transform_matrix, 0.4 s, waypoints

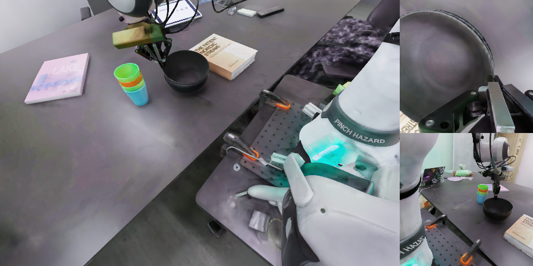R 568 51 102, -6 -18 -98, 78 60 -15, 4. Camera 107 370 472, 38 -39 -84, -77 -63 -5
matrix: -0.621 0.782 -0.056 0.568 0.777 0.604 -0.177 0.051 -0.105 -0.153 -0.983 0.102; gripper: 0.004

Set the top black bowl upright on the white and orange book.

matrix: -0.622 0.781 -0.059 0.566 0.777 0.605 -0.176 0.033 -0.102 -0.156 -0.983 0.165; gripper: 0.000
